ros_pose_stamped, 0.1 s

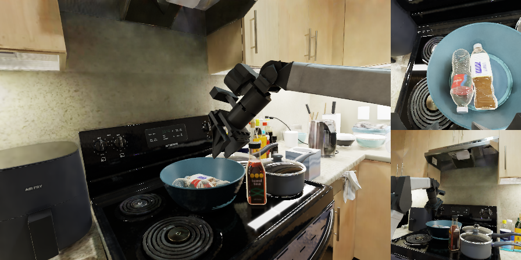R 472 120 215, 69 23 -69, 8 -97 -24, 48. Camera 87 470 368, 81 -56 -15, -58 -81 -7
pose: {position: {x: 0.4718, y: 0.1205, z: 0.2153}, orientation: {x: -0.918, y: 0.008, z: -0.374, w: 0.129}}
gripper: {position: 0.0477}

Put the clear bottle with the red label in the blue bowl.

finished: true
